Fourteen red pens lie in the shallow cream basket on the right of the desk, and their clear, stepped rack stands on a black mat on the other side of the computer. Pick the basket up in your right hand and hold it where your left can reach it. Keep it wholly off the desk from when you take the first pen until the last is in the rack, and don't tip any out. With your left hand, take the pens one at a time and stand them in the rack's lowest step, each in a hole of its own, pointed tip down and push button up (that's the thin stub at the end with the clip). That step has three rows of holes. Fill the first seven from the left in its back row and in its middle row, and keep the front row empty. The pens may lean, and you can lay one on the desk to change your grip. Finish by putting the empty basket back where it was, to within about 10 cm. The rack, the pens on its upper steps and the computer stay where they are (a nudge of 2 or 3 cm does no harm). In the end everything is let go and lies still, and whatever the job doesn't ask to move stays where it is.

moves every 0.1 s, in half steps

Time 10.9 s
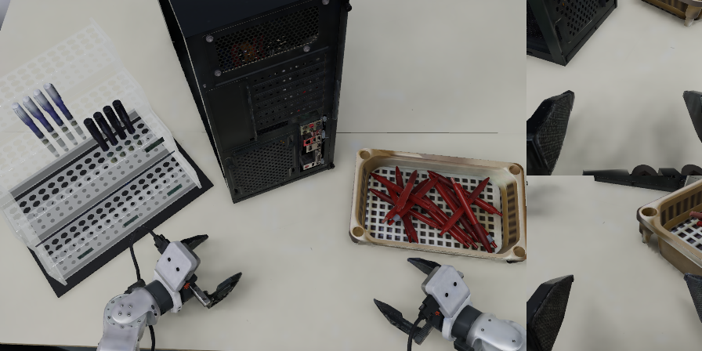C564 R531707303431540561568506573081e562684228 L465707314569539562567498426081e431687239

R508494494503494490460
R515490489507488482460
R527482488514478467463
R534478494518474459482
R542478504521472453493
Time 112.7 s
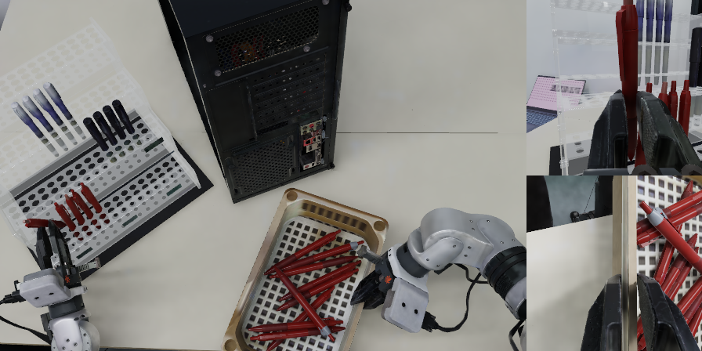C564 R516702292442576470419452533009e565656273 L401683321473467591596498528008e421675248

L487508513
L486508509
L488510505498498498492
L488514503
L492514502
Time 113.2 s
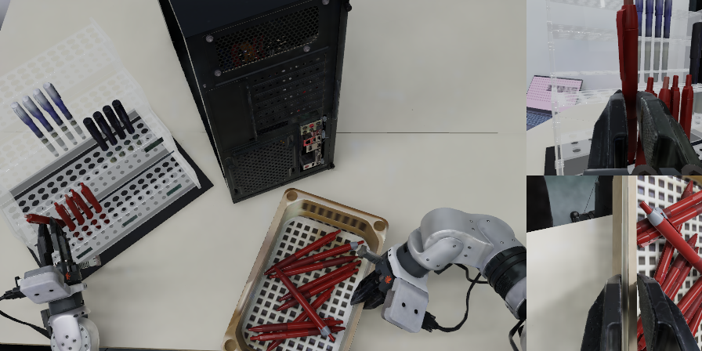C564 R516702292442576470419452533009e565656273 L400685322475466591597498526008e423678249

L492518500496498496492
L496526498494498494492
L496528496492498494492
L498532496492498496492
L498538498492498496492
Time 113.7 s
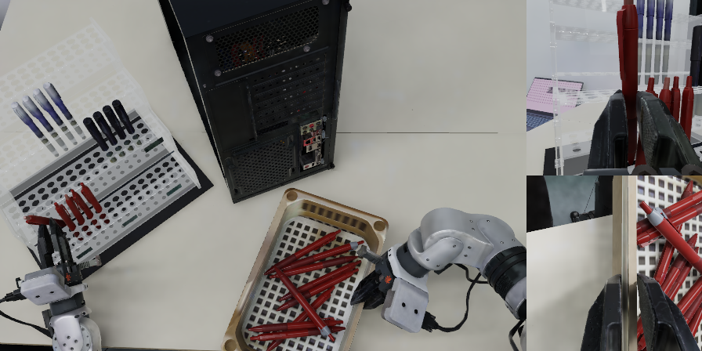C564 R516702292442576470419452533009e565656273 L400685322475464590596497526008e424679250

L496538498492498496492
L496538500490498495492
L500500500500500500492
hold
hold
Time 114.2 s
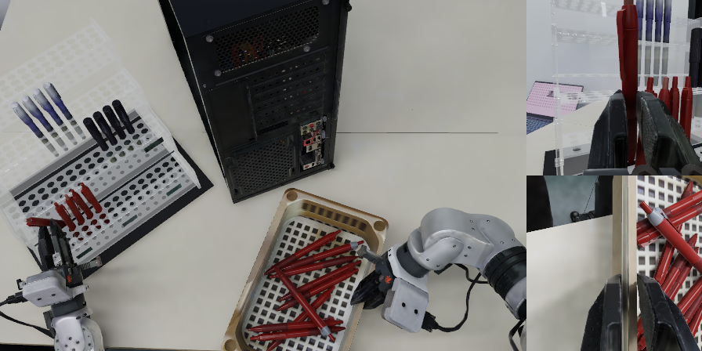C564 R516702292442576470419452533009e565656273 L400685321475462589597497526008e425681250

L498506500
L498502500
L498496498
L502496494
L507494490
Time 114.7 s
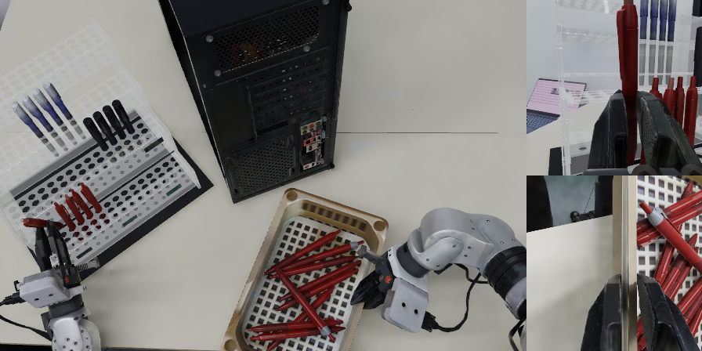C564 R516702292442576470419452533009e565656273 L400685321473464589596497528008e424679249

L513494489
L512494493
L508494498
L506496500
L504496500
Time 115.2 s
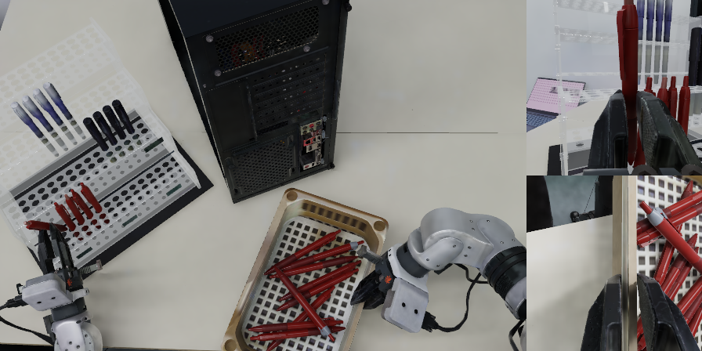C564 R516702292442576470419452533009e565656273 L401685320474464590596497527008e423678248

L504496498
L502496500
hold
hold
hold
L494500504496500498492
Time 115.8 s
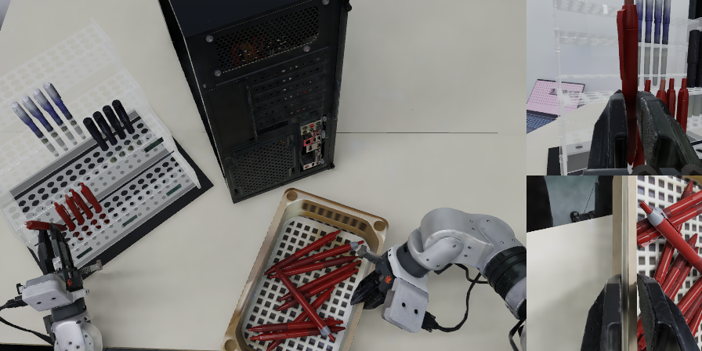C564 R516702292442576470419452533009e565656273 L401684320474464590596498527008e423678248

L490500507492500496492
L486504509486500495492
L488506507490498495492
L488510505494498494492
L488510501
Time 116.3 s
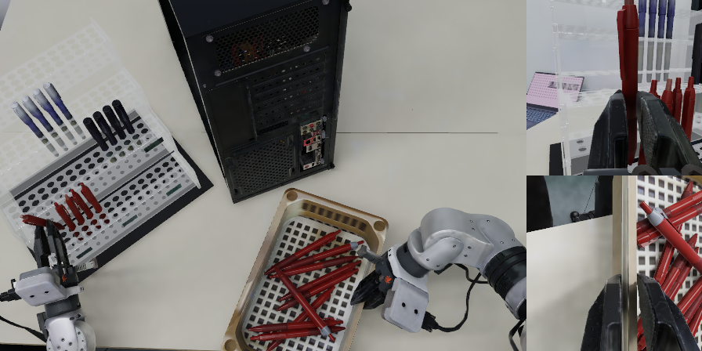C564 R516702292442576470419452533009e565656273 L400684321475470592597498526008e421675248

L488512501
L492514500
L494518502
L494522502
L496526502
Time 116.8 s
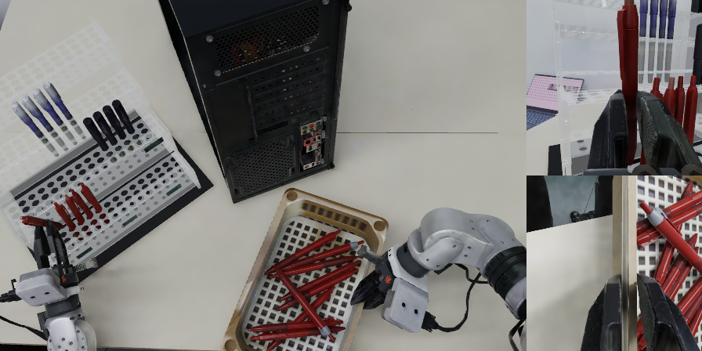C564 R516702292442576470419452533009e565656273 L399685321475467591597497526008e423678249

L496530502
L496534502494498496492
L496538502492498496492
L496542502490498495492
L500500500500500500492
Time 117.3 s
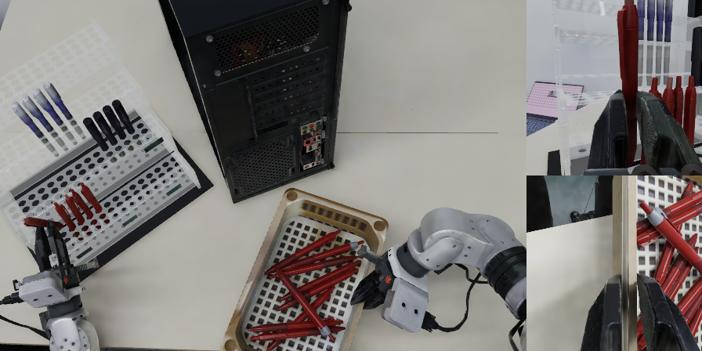C564 R516702292442576470419452533009e565656273 L400685321476463590597499526008e425680250

L500500500500500500492
L500504500
L498506498
L500504500
L500500500
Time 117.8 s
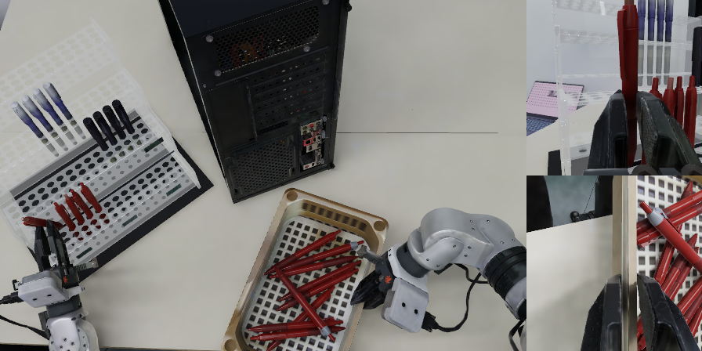C564 R516702292442576470419452533009e565656273 L399685321476463590597499526008e424680250

L504500494
L505498490
L511498489
L510498493
L506498498
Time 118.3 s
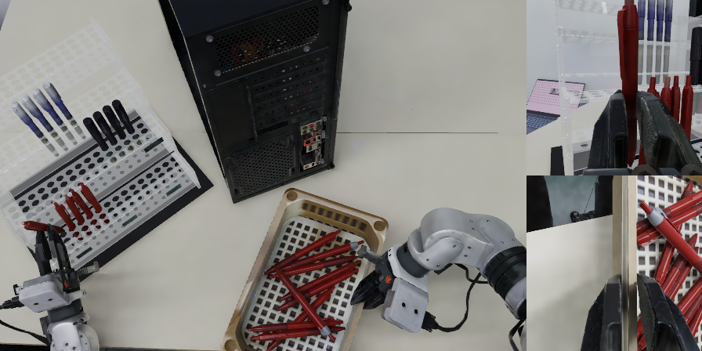C564 R516702292442576470419452533009e565656273 L400685319475464590596499526008e423678248

hold
hold
hold
L500492500498500500492
L498484502496500498492
L498482504486502495492
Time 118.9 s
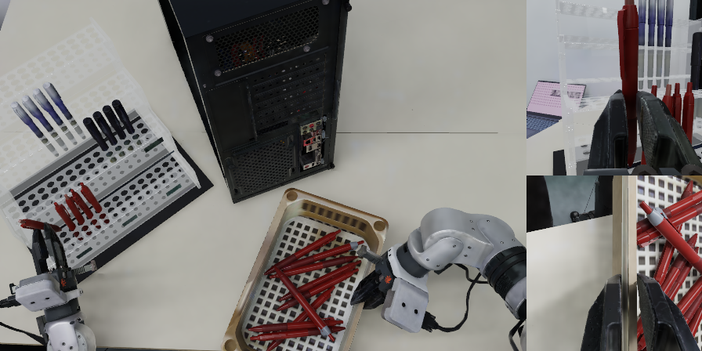C564 R516702292442576470419452533009e565656273 L399682319475465590596499527008e421675247

L498484506480500493492
L498490506475500491492
L500500508473500488492
L496502508477500489492
L494506506481498489492
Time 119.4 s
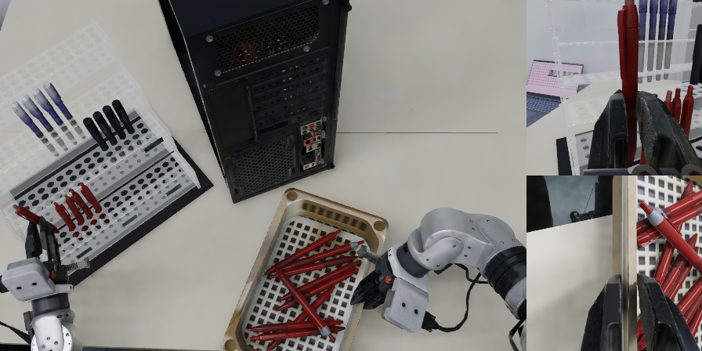C564 R516702292442576470419452533009e565656273 L399680321475483595597500525008e416663245

L494506502490498493492
L494502500496498496492
L496500500
L496498500
L496498500
L496496502
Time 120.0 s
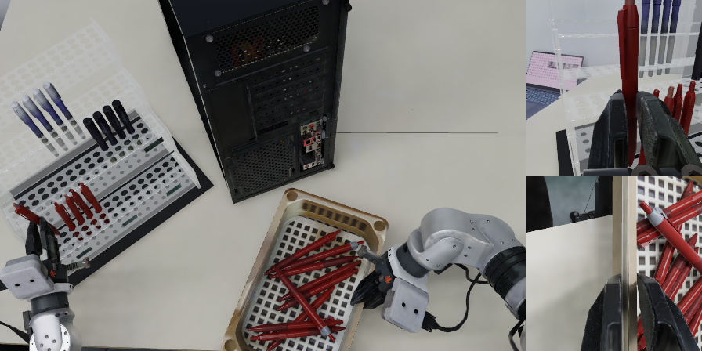C564 R516702292442576470419452533009e565656273 L399681321474486596597498526008e415661245

hold
hold
hold
hold
L500502504498496502492
L500508508498494504492
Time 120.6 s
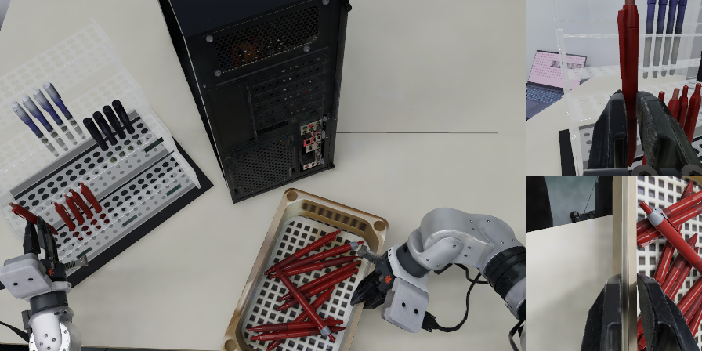C564 R516702292442576470419452533009e565656273 L398681321472487595596498528008e415661246

L502514508498496504492
L504520506
L502520502
L504518502
L504518502
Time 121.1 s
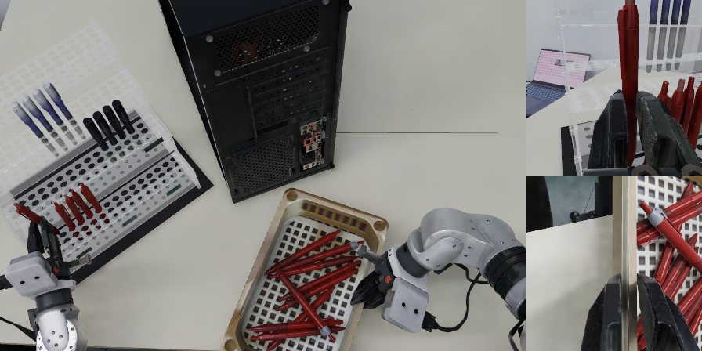C564 R516702292442576470419452533009e565656273 L398684322469487594595499531008e416664246

L506518502
L506516502
L506518502
L506516504
L506516504496502502492
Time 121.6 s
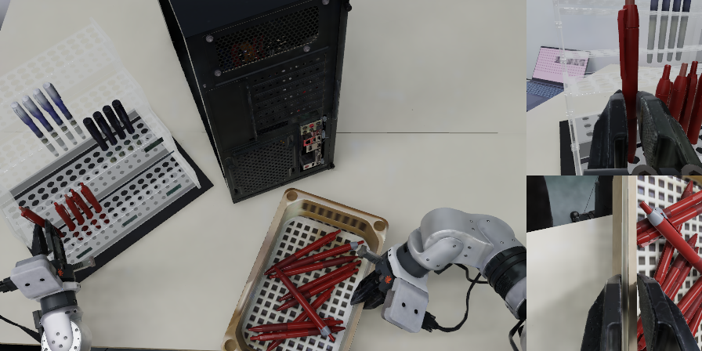C564 R516702292442576470419452533009e565656273 L398687322469487594595499531008e417667247

L506516506494502502492
L506518504494502502492
L506518504494502502492
L506522504492502502492
L506520506492502502492
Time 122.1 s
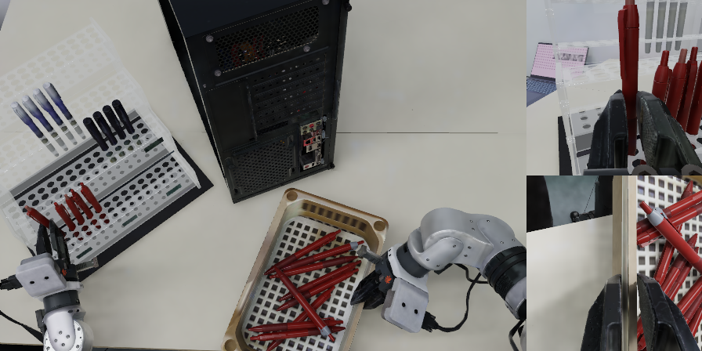C564 R516702292442576470419452533009e565656273 L398690323470490595595501530008e417668247

L506522504490502503492
L506522504490502503492
L506520504492502502492
L504518504492502502492
L506520504492502502492
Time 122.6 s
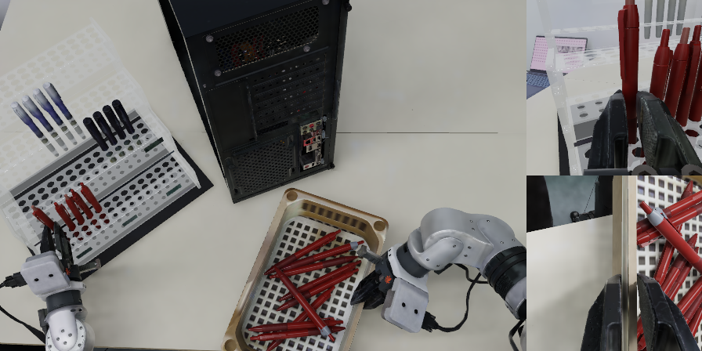C564 R516702292442576470419452533009e565656273 L399693323471495595595504530008e418668248

L506520502490502503492
L504512502494502502492
L504508502
L504504502
L504502502
L504502502
L504502502
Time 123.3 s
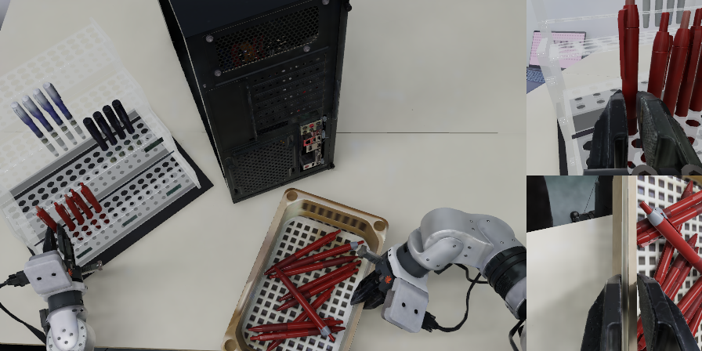C564 R516702292442576470419452533009e565656273 L399695324471498596596506529008e418668248

L504502502
hold
hold
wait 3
L500500500500500500514
L500500500500500500510
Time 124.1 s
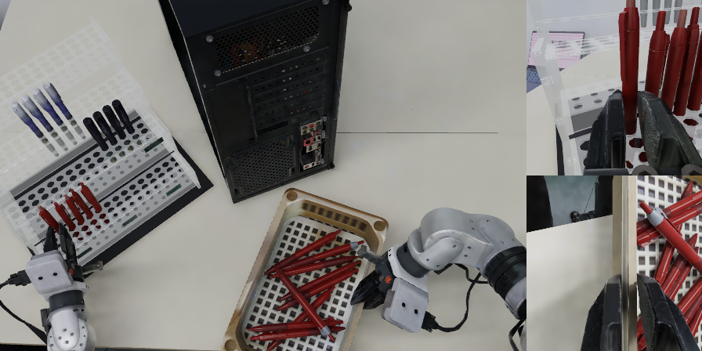C564 R516702292442576470419452533009e565656273 L399695324472498596596506528014e418668248

L500500500500500500506
hold
hold
hold
L523494479498508504500
L546488457494518508500
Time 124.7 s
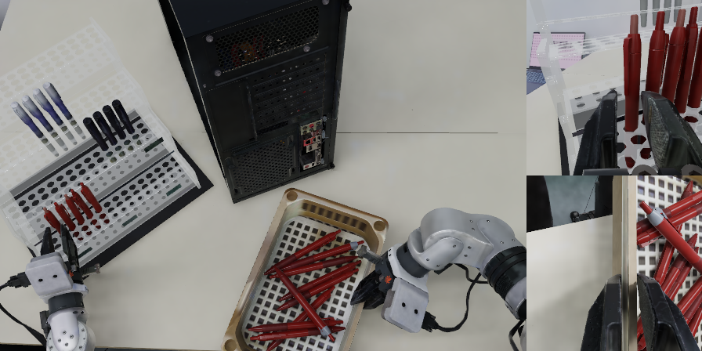C564 R516702292442576470419452533009e565656273 L400695322473499596596509527018e417667247

L581488473489538517500
L600484502485552523500
L609494520480562529500
L611500521478564533500
L609504520476564533500
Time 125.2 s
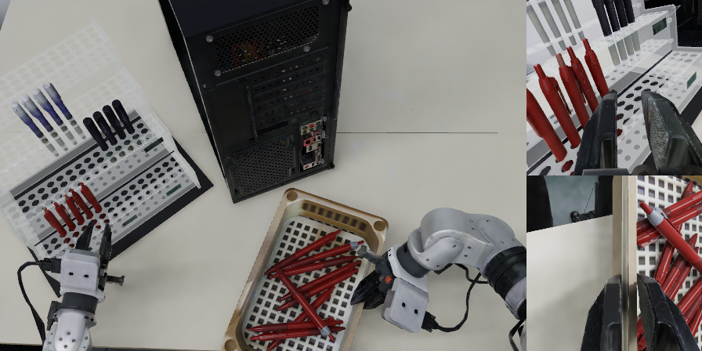C564 R516702292442576470419452533009e565656273 L421691323513508599594529485018e415657248

L609508516474564534500
L607506508474562536500
L604506504474560536500
L604502496476560539500
L602498492478560539500
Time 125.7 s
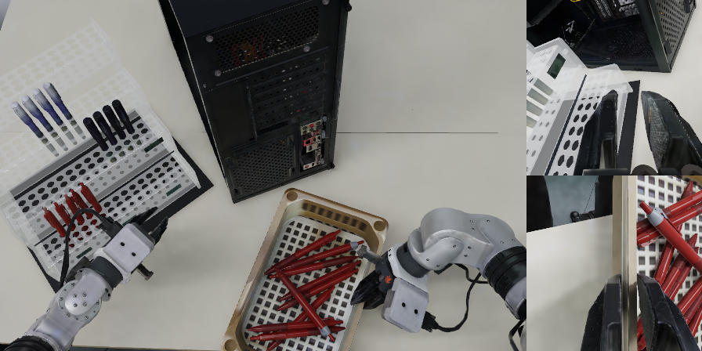C564 R516702292442576470419452533009e565656273 L445690326552533579565545439018e415650252

L601498482481560543500
L599498476481558543500
L596496468483558547500
L592494463485556547500
L587494455487554549500
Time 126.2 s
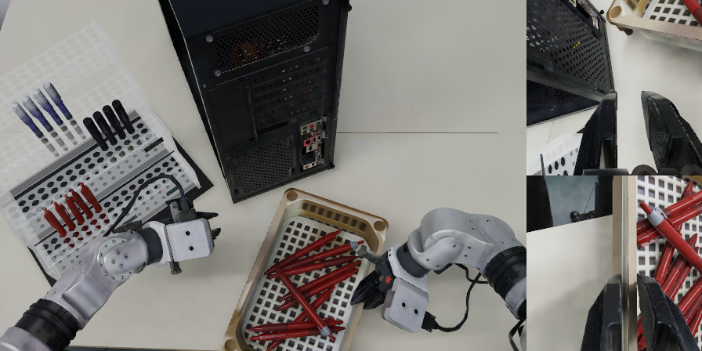C564 R516702292442576470419452533009e565656273 L467689320565561545513550414018e417648259

L583494449487554551500
L577496439489552553500
L570500434489550555500
L564510428491548557500e547510575
L562516426495550556500e563506582
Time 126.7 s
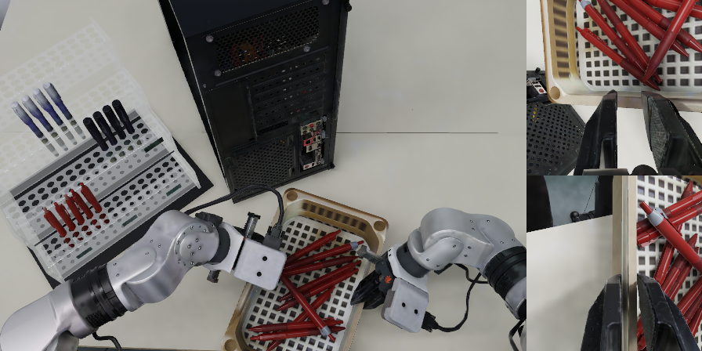C564 R516702292442576470419452533009e565656273 L486688306548586515458538417018e425649273

L554524429501548554500
L548528433507548552500
L535532442509540544500
L525528454508534536500
L511516475505518520500
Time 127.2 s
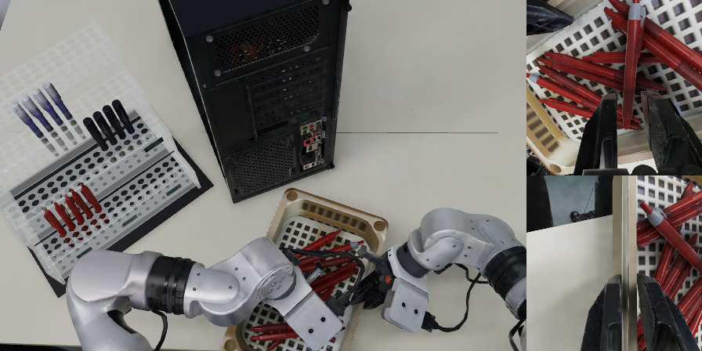C564 R516702292442576470419452533009e565656273 L496693293521597507423521439018e441648287

L503506490503508510500
hold
L504496500
L506496500
L504496500
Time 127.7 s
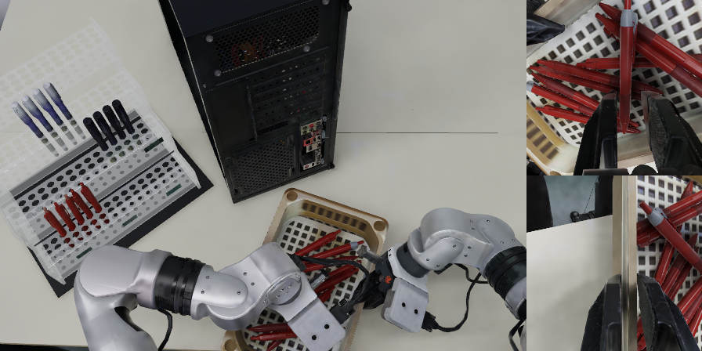C564 R516702292442576470419452533009e565656273 L496694292518598507422519440018e443647288

L502496502
hold
hold
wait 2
L506512500498500504500
L510526501495498512500
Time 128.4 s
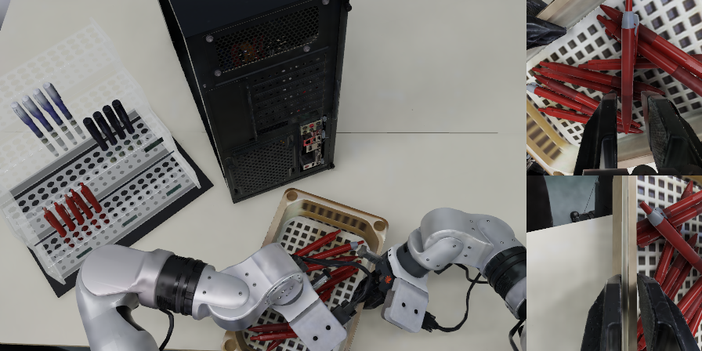C564 R516702292442576470419452533009e565656273 L497694292517598507421518442018e444648288

L510542503495498514500
L504550508495494512500
L500544506496496506500
L500536504
L500524502
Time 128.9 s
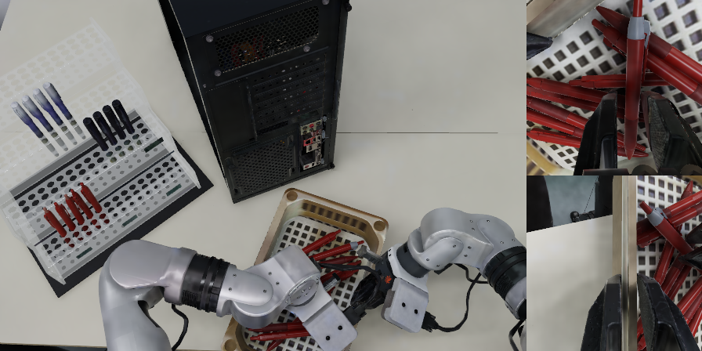C564 R516702292442576470419452533009e565656273 L499702292511599504421512440018e449651290

L500520500
L498514500
L498510498
L500506498500500500482
L500506498500500500482
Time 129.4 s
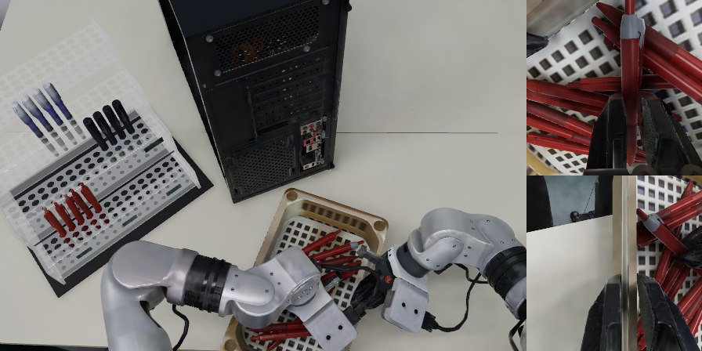C564 R516702292442576470419452533009e565656273 L499704293511599505421512440009e449652290

L500506496498498500491
L498506496498500500491
L498504496498500502491
L498496496
L496488496
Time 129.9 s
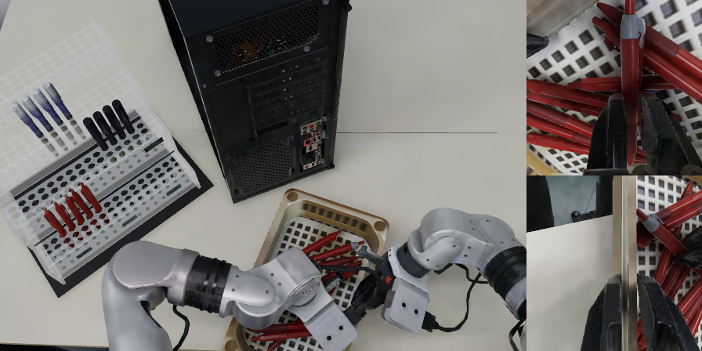C564 R516702292443576470419452533009e565656273 L499704293511599505421512440009e450652290

L498470496
L500454498
L500440498
L500436496e496448496
L500456496e496460496
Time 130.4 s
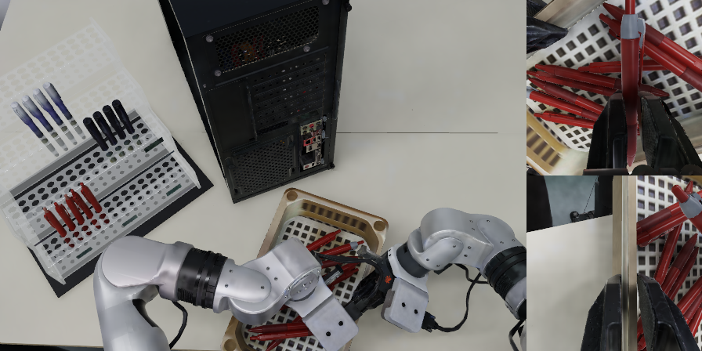C564 R516702292442576470419451533009e565656273 L498694293510599506421511440009e449646290

L502480496
L502496498
L502496502
L504496502
L502496502
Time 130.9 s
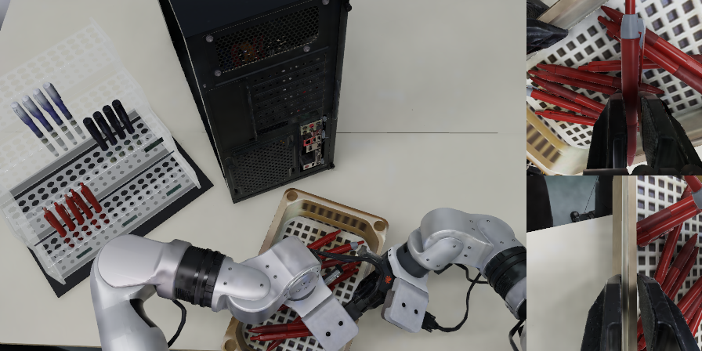C564 R516702292442576470419452533009e565656273 L498693292510599504421511440009e449644290

L502496500
L502496500
hold
hold
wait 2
L493492512503488490492
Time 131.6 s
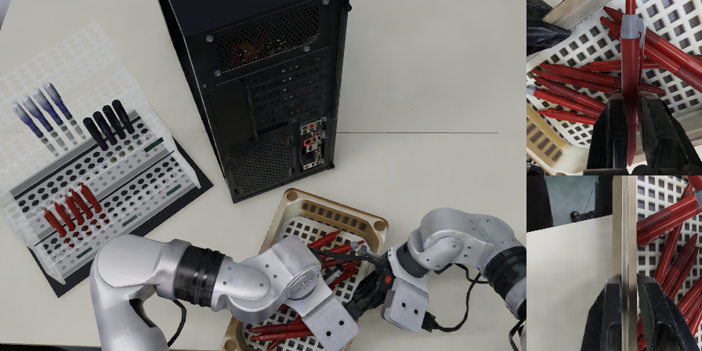C564 R516702292442576470419452533009e565656273 L498692292511599505421512439009e448644289

L487484525505476482492
L476474537506462472492
L471468544508454465492
L463468550512450459492
L461468552514448457492
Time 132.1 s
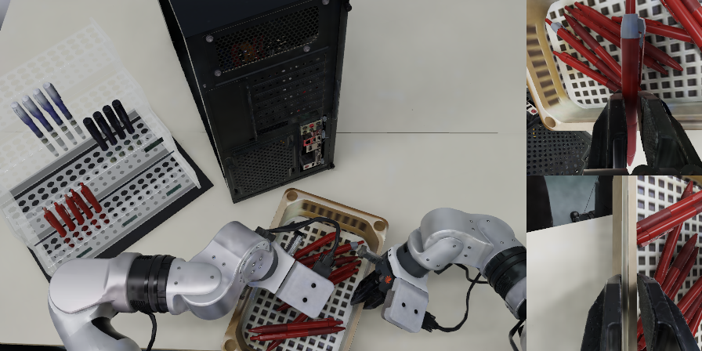C564 R516702292442576470419452533009e565656273 L491687302530594518451531419009e435646283

L457472553513448455492
L457472555515448453492
L453474553517450451492
L449474553519450451492
L443472551521452451492
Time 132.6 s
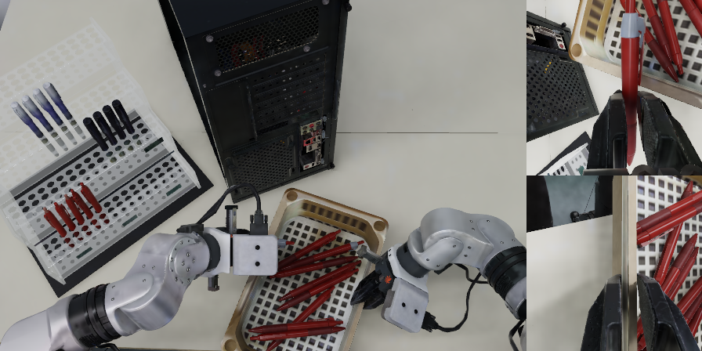C564 R516702292442576470419452533009e565656273 L479685313548577542502547412009e422654268

L439470552523450453492
L427470550523448453492
L425464547527450452492
L416460539529450452492e479492417
L410458531531450454492e487506421
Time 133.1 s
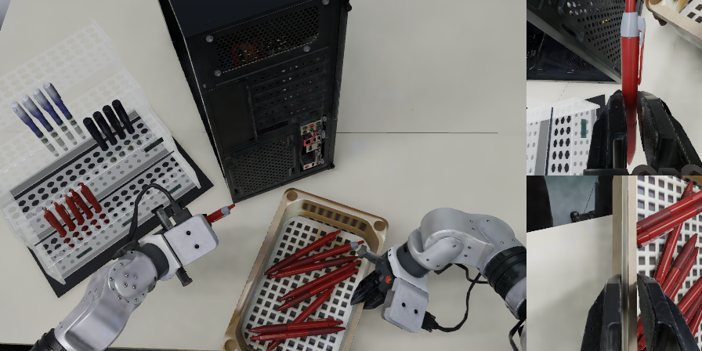C564 R516702292442576470419452533009e565656273 L460685321545554571553547430009e416658249

L407456521533450454492
L405456514535448454492
L396462502534448460492
L393470492532448464492
L391474482530448466492
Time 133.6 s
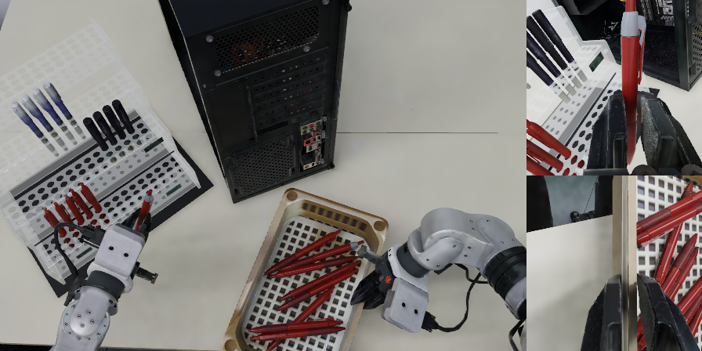C564 R516702292442576470419452533009e565656273 L437679321523523595590533471009e418669232

L390478474530448468492
L386480465528448468492
L385482461528448468492
L379486461528450468492
L378490465528452468492
